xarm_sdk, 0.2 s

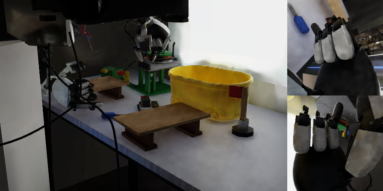R 426 122 173, -14 44 -89, -99 2 16, 33, tips 33 103 75, 35 45 80, 22 77 10, 38 76 -3, 52 74 -17. L 183 100 61, 71 -22 -67, -31 -95 -1, 62, tips 30 -112 77, 31 -25 80, 21 -71 12, 36 -70 -1, 51 -70 -13. Camera -400 -886 438, 60 74 -30, 78 -63 0
right.set_servo_cartesian([426.0, 121.5, 173.1, 169.7, 25.3, -95.5])
right.set_gripper_position(298)
right.move_thumb(33.3, 103.3, 74.8)
right.move_index(35.3, 44.8, 80.0)
right.move_middle(22.3, 77.3, 9.7)
right.move_ring(38.2, 75.7, -3.1)
right.move_little(51.7, 74.0, -17.4)
left.set_servo_cartesian([182.9, 99.9, 61.1, -179.5, -48.1, -18.1])
left.set_gripper_position(559)
left.move_thumb(30.1, -112.2, 76.7)
left.move_index(31.4, -24.5, 79.8)
left.move_middle(21.3, -70.9, 11.7)
left.move_ring(35.5, -69.9, -0.6)
left.move_little(51.1, -69.6, -12.8)

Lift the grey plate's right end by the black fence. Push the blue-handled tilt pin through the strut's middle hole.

right.set_servo_cartesian([426.4, 121.7, 172.8, 169.7, 25.3, -95.5])
right.set_gripper_position(267)
right.move_thumb(33.3, 103.5, 74.9)
right.move_index(35.3, 44.6, 80.0)
right.move_ring(38.3, 75.8, -3.1)
left.set_servo_cartesian([178.1, 90.6, 56.1, -179.5, -48.2, -17.7])
left.set_gripper_position(379)
left.move_thumb(30.2, -111.5, 76.6)
left.move_index(31.5, -25.2, 79.7)
left.move_little(51.2, -69.6, -12.7)
